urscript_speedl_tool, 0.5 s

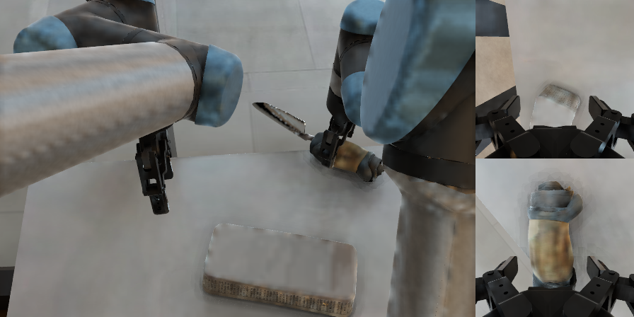R 191 706 614, 0 100 -1, -52 -1 -85, 85. L -108 582 422, 11 93 -35, -5 36 93, 85. Camera 746, 0 77 64, 100 0 0

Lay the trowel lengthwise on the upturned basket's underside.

speedl(in_tool([-0.001, 0.001, 0.001, 0.00, 0.00, 0.00]), a=5) # right
rq_move(0) # right
speedl(in_tool([0.000, 0.001, 0.000, 0.00, 0.00, 0.00]), a=5) # left
rq_move(0) # left
